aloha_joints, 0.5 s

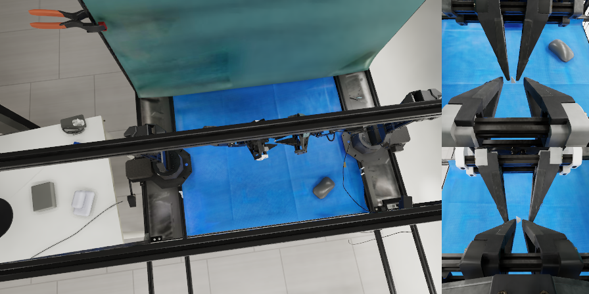R joints 1 -12 31 -6 12 6, 1 -9 261, 1 85 -53, 100 -1 1, 3. L joints 0 -12 34 -2 8 2, 0 12 254, 0 -87 -50, -100 0 1, 27. Camera -309 268 1396, 26 -4 -96, -13 -99 0
[-0.002, -0.208, 0.593, -0.036, 0.132, 0.031, 0.48, 0.012, -0.206, 0.542, -0.100, 0.215, 0.104, 0.06]

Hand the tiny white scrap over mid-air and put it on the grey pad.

[-0.002, -0.207, 0.590, -0.031, 0.137, 0.027, 0.19, 0.012, -0.206, 0.542, -0.100, 0.215, 0.104, 0.00]
